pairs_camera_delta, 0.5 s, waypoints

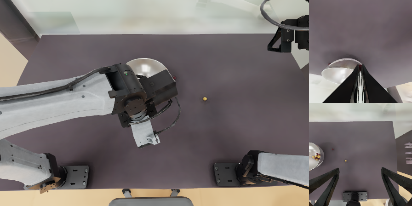R 346 -145 420, -2 -2 100, 100 -1 2, 98. L -51 38 538, -2 21 98, -93 36 -10, 8. Camera 617, 1 -45 -89

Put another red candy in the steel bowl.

R: position x=+0 y=+0 z=+0 rotation rx=+0.1 ry=+0.0 rz=+0.0 | L: position x=+7 y=-53 z=-8 rotation rx=-4.5 ry=+0.6 rz=-9.8 grip=-1
